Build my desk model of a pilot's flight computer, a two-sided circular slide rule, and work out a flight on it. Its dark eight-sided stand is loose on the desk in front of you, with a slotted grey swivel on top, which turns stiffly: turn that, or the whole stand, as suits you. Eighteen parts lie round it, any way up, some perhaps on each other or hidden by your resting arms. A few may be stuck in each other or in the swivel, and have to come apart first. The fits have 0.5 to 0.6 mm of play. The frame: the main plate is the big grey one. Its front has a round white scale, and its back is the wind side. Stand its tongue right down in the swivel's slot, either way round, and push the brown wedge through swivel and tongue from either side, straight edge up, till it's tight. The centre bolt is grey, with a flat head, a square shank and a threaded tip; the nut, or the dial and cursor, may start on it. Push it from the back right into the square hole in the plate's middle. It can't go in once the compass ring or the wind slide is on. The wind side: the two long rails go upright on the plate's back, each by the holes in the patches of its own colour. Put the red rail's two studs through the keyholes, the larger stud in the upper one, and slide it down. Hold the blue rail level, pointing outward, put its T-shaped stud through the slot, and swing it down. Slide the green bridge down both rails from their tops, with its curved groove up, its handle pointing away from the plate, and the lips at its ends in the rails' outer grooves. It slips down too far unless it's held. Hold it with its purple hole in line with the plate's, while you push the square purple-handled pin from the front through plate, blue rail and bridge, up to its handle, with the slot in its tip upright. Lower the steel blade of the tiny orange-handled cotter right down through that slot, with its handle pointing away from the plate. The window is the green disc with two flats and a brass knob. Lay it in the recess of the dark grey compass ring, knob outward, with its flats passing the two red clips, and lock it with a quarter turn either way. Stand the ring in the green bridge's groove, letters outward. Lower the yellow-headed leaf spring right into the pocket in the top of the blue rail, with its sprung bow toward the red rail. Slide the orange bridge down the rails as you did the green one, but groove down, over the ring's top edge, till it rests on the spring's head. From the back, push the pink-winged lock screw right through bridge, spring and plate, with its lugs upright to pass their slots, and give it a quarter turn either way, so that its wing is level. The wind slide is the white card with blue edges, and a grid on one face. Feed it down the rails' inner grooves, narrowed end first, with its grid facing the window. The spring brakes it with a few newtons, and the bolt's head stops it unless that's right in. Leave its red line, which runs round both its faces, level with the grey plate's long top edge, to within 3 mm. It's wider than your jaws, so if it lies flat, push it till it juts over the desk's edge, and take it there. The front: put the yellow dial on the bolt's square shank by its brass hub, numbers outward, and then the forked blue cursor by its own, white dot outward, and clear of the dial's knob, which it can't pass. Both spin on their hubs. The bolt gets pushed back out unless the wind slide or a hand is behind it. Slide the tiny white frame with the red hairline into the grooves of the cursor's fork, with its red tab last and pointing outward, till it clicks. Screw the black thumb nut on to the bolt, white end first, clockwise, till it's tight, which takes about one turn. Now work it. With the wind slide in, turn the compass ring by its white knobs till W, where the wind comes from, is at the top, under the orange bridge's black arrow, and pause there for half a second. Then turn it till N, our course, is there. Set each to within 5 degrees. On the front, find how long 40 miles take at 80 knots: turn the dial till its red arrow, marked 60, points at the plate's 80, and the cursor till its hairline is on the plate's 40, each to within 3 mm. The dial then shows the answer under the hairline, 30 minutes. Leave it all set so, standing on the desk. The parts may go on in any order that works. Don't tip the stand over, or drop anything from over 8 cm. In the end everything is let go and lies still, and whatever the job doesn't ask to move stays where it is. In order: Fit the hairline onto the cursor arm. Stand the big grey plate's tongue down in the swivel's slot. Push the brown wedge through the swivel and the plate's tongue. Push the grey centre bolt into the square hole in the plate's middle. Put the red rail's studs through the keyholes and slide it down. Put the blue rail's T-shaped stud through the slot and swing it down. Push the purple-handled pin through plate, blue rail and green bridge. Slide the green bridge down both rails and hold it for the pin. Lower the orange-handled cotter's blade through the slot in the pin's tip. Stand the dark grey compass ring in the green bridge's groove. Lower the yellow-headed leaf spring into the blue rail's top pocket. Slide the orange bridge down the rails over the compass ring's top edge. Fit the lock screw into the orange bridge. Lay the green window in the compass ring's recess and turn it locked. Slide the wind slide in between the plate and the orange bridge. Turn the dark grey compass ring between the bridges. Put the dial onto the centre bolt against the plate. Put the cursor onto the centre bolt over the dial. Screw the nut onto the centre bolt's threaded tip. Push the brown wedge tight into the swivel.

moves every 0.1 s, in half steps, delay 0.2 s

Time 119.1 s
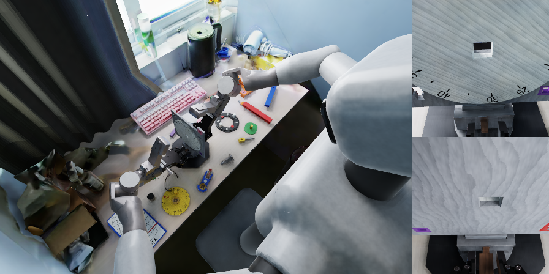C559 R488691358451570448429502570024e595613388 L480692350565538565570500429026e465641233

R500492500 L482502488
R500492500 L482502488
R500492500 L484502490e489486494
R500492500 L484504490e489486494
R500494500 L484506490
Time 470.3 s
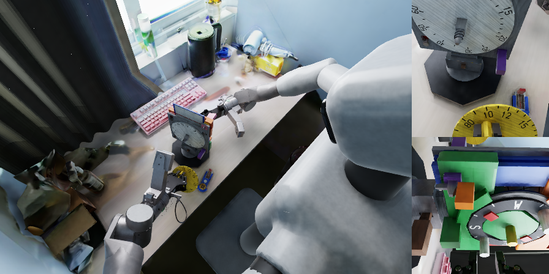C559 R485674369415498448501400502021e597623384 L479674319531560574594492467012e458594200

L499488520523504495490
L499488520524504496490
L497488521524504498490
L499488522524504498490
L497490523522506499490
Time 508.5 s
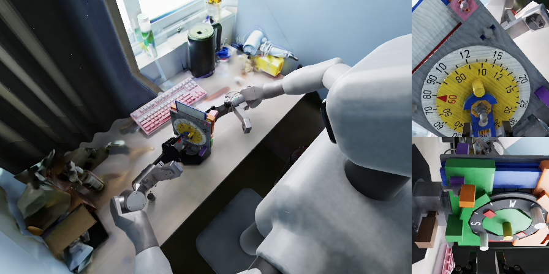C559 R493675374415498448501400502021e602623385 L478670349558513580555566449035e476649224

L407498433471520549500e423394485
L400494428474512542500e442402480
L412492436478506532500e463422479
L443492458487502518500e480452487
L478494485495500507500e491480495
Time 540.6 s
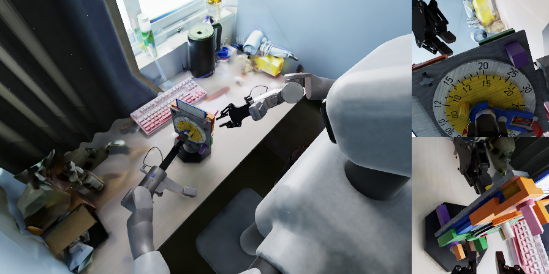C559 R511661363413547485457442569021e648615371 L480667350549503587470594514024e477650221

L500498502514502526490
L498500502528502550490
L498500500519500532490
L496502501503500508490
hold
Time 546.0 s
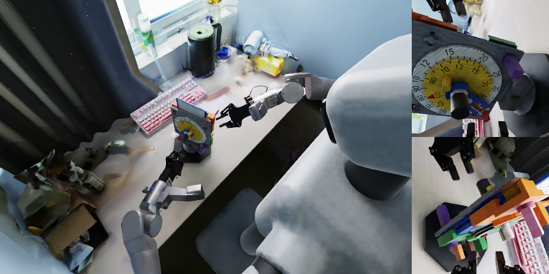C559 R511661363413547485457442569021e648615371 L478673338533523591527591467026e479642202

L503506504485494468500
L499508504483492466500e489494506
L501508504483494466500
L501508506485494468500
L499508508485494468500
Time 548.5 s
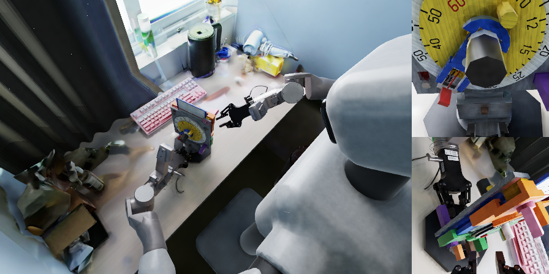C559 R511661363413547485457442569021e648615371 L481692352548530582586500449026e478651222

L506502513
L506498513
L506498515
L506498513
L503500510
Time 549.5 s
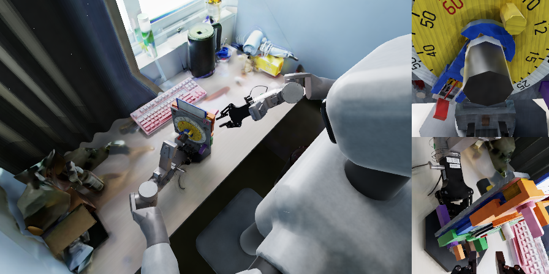C559 R511661363413547485457442569021e648615371 L483693355548530582586500449026e479652226

L501498504
L501498504
L501498504
L501498504
L503498504
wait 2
R501504504498500500500e498502500
R498516512494500499500e494510501
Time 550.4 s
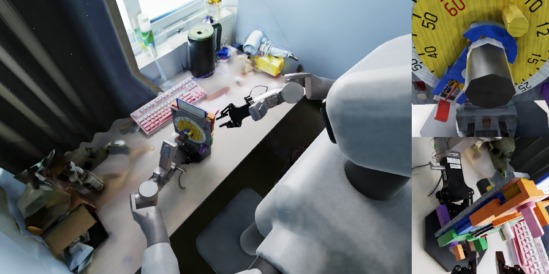C559 R511661363413547485457442569021e648616371 L483693356548530582586500450026e479652226

R494532525489500496500e484522502
R487544536487500492500e477532505
R482554541483500492500e467538507
R478558540479498493500e457542508
R475564536478496491500e447544512
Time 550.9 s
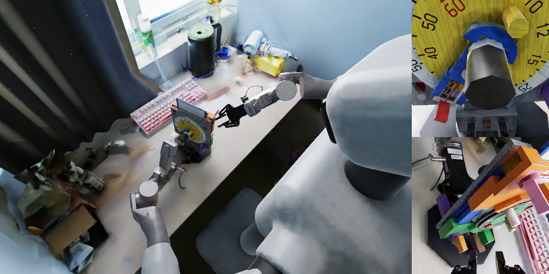C559 R509668368415549480454450574021e644620371 L483693356548530583586500450026e479652226

R468562533478494491500e437542513
R465558525478490491500e430538516
R462552520479488493500e422532518
R462546516481486493500e418524518
R463540511487484492500e416516519
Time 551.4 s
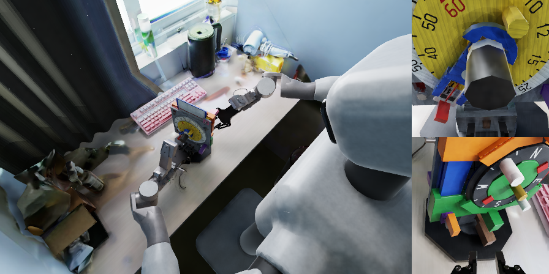C559 R503685374422550463445471578021e629630374 L483693356548530583586500450026e479652226

R465530511491484493500e417508516
R467520511491486495500e423500515
R473514512495488495500e431496512
R479508511499488494500e443492510
R483502511499492496500e456492506
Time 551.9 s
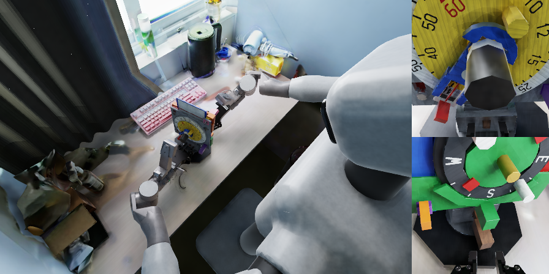C559 R495693375431550447432484572021e610633378 L483693356548530583586500450026e479652226

R489500508e474496504
R497500505e488498502
hold
hold
hold
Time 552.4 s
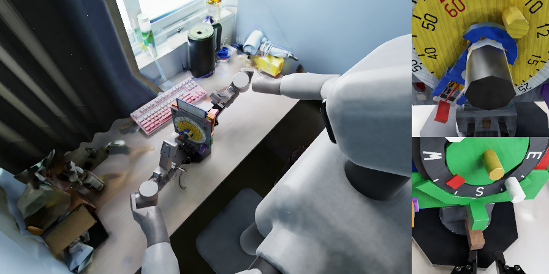C559 R493694377435551443429486569021e603632379 L483693356548530583586500450026e479652226

hold
R498500498500498500479
R497500494500498500479
R495500493500500500489
R495500491
R494502489
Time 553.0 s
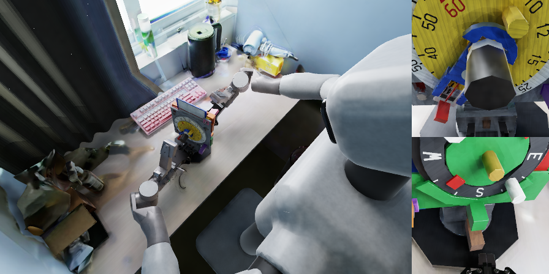C559 R492694376436551443428486568000e602632380 L483693356548530583586500450026e479652226

R496502488
R496502488
R499502490
R499502492
R499502490
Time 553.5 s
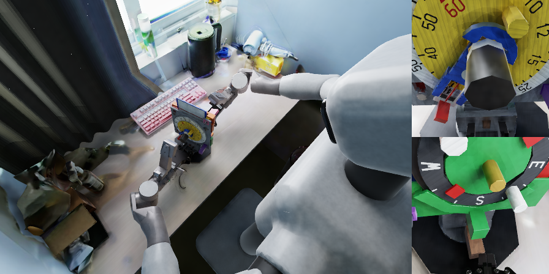C559 R491694375435551443429486568000e602632379 L483693356548530583586500450026e479652226

R498500488
R498500488
R498500486
R496500484
R496500484
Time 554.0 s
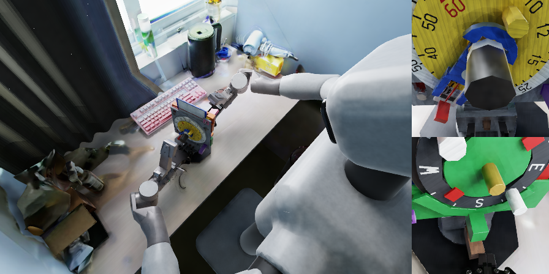C559 R491693374435551444429486569000e602632379 L483693356548530583586500450026e479652226

R497500482
R495498481
R495498481
R497498480
R497498480
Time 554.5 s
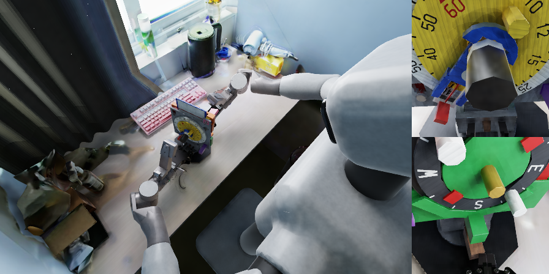C559 R490693374435552444429486569000e602632379 L483693356548530583586500450026e479652226

R497500482
R498502486
R498502486
R498502486
R498502486
R500502486
R500502486
R500502486
R500502486
R500502486
R500502486
R500502486
R501502490 L497500496
R503502495 L495500493
R506500499498498500526 L492500489
R508498503498498500526 L490500485
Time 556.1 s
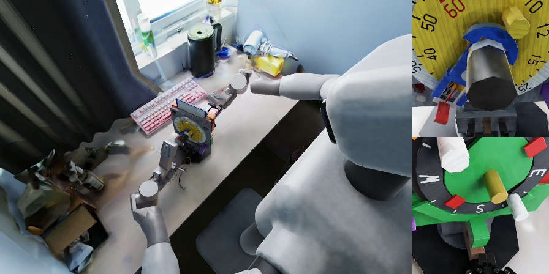C559 R490693373435551444429485569000e602632379 L483693356548530583586500450026e479652226

R508498503500498500520 L490498485
R506498501500498500506 L492498487
R507498503 L492498489
R505498507 L492500489
R505498509 L493500491
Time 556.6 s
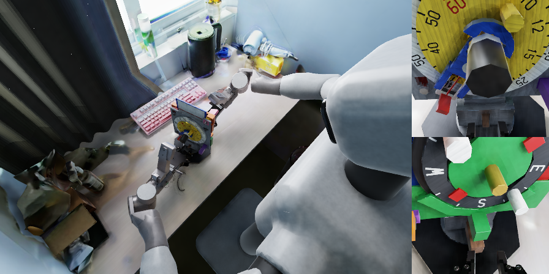C559 R491693374436551443428486568025e603632380 L482692353548530583586500450026e479652224

R505496509 L493500491
R506498511 L493498491
R505498509 L493498491
R505498509 L493498491
R505496507 L493500491
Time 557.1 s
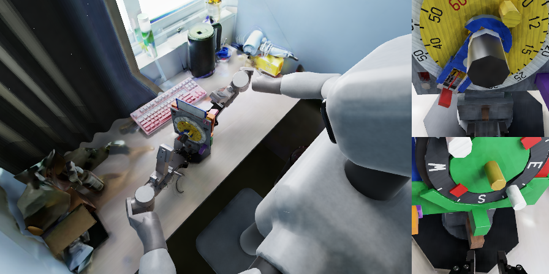C559 R493692375436551442428486568025e603632380 L481692351548530583586500450026e478651222

R505496509 L493500491
R505496509 L493500491
R505496509 L493498491
R505498509 L495498491
R503498508e501488508 L495498493
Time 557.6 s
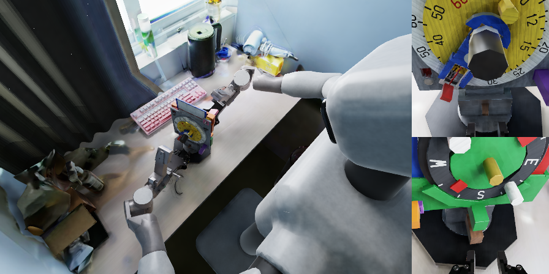C559 R494692377436551442428486568025e604631380 L480692350548530583586500450026e478651221

R501500504e501490506 L495500497
R503502504 L496500499
hold
hold
hold
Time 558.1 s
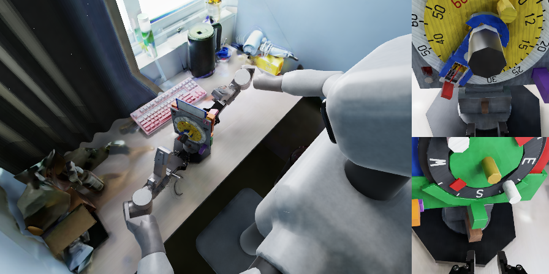C559 R494691378436551443428486568025e604630381 L479692349548530583586500450026e478650220

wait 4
L498498500502500502500e500500500
L492490503509500509500e498498498
L484480504518500515500e496496499
L481472505525502521500e496496499
L480464503530504524500e494496499
L482456501534504525500e494494499
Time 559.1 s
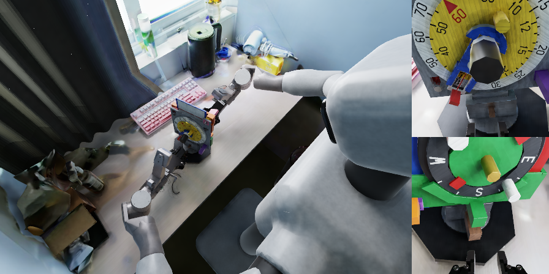C559 R494691378436551443428486568025e604630381 L477688350546525585586512450026e477650220

L487454496534504525500e493494497
L495454491534506523500e493494497
L500456486531508520500e494494499
L504464485525508517500e496496499
L504474487520506513500e496496499
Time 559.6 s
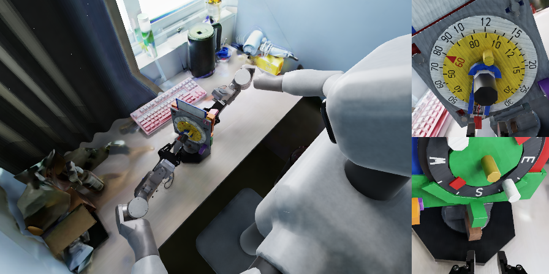C559 R494691378436551443428486568025e604630381 L474675349547507588577546455026e476648219

L503482492513504508500e498498498
L501496496e500498498
hold
hold
hold
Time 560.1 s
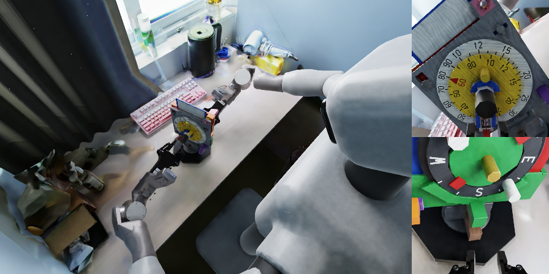C559 R494692378436551443428486568025e604630381 L475670346550500587571558459026e475648219

hold
L502502500500500500513
L502502500500500500513
L500502500500500500508
hold
hold
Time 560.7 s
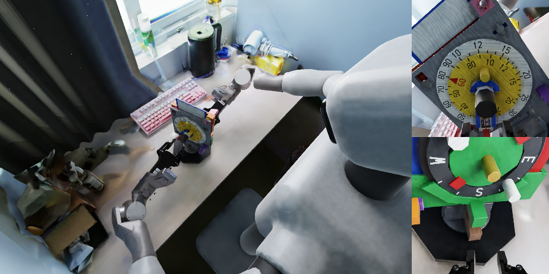C559 R494692378436551443428486568025e604630381 L475670346550500586570558459037e475648219

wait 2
L505500507
L508500511
L514498524
L519498532
L516498524
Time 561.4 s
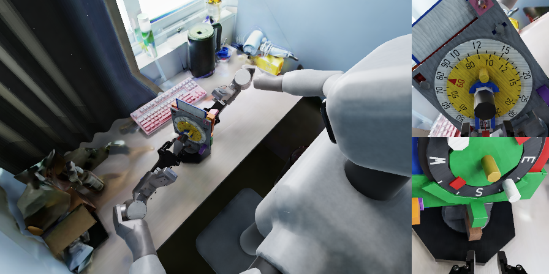C559 R494692378436551443428486568025e604630381 L476671348550501586570558459038e475648221

L511498519
L509500519
L511498519
L508500515
L506500513
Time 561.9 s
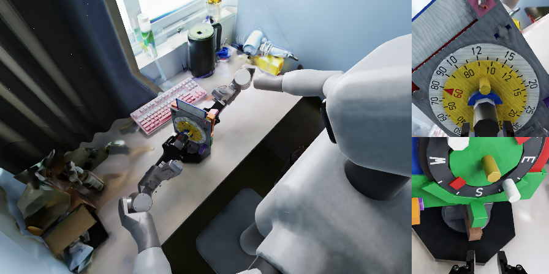C559 R494692378436551443428486568025e604630381 L479671353550500586570558459038e476650224

L506500511
L506500511
L505500509
L503500508
L503500508
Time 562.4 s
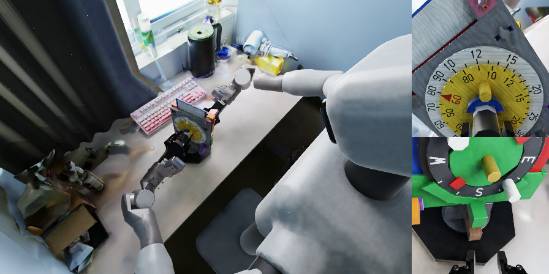C559 R494692378436551443428486568025e604630381 L480671356550500586570558459038e477651226

L503500506500498498462
L501498504500498498462
L502498502500500500474
L502500502500500500474
L502500502500500500474
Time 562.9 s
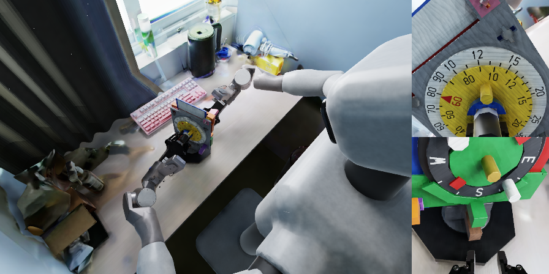C559 R494692378436551443428486568025e604630381 L481671357550500587571558459027e477651227

hold
hold
hold
hold
L500498502501500504490
L500498502503500508490
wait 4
L502500500502500500514
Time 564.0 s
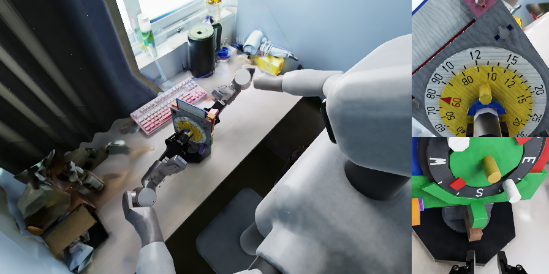C559 R494692378436551443428486568025e604630381 L481671357550501587569561460027e477651227

L500500500500500500510
L500500500500500498508
hold
hold
hold
L497502496
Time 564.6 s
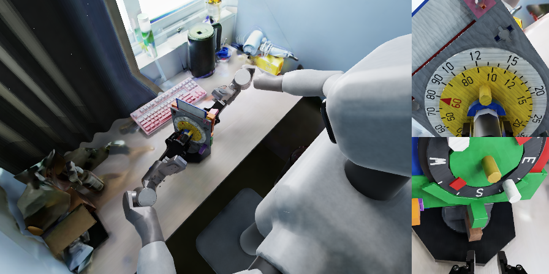C559 R494692378436551443428486568025e604630381 L481671357550500587569561460036e477651227

L495504493
L486508488
L479512481
L474508474
L475504469
L480504473
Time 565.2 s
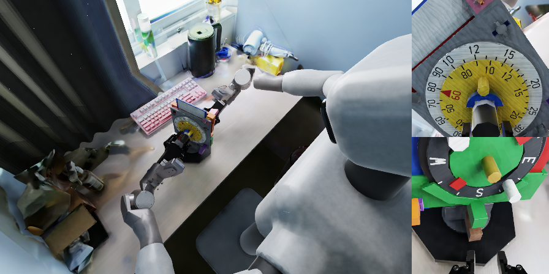C559 R494692378436551443428486568025e604630381 L479672355550500586569560460036e477651226

L485504478
L487500482
L487500484
L490500485
L490500485
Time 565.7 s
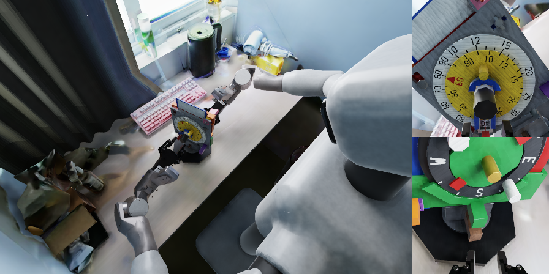C559 R494692378436551443428486568025e604630381 L475672349550500587569560460036e476649222

L492500489
L492500489
L492500489
L493500491
L495500495
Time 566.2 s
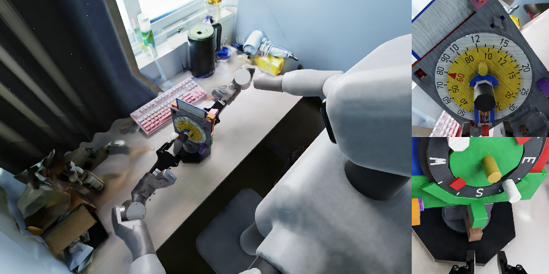C559 R494692378436551443428486568025e604630381 L474672347550500587569560460036e475648221

L497500496
hold
L498498498
L496500499
L496500499
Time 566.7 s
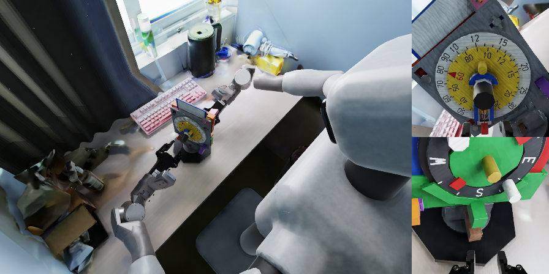C559 R494692378436551443428486568025e604630381 L473672346550500587569560460036e475648220

L496500499
hold
hold
hold
hold
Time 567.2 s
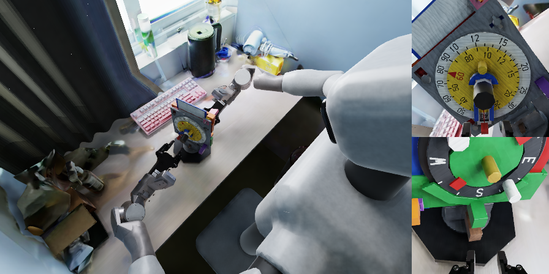C559 R494692378436551443428486568025e604630381 L473672346550500587569560460036e475648220

hold
hold
hold
hold
hold
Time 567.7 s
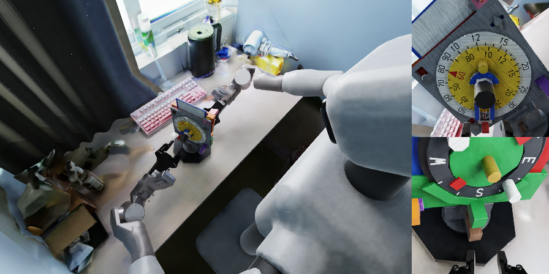C559 R494692378436551443428486568025e604630381 L473672346550500587569560460036e475648220

done
